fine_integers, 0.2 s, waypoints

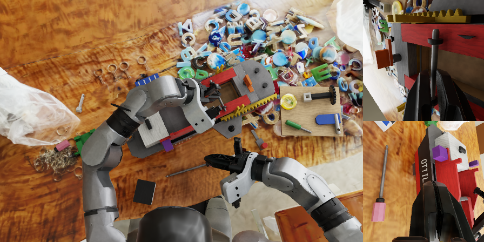R 197 -62 124, 21 85 -48, 66 24 71, 0. L 350 -78 108, 19 -69 -70, -31 63 -71, 5. Camera 117 -2 846, 23 1 -97, 4 -100 0
19717,-6164,12356,-10628,-23167,-14799,0,35009,-7841,10768,-5680,27858,-11964,542

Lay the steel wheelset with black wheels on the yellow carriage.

19721,-6150,12380,-10615,-23184,-14808,0,35080,-7936,11764,-5387,27646,-12075,0
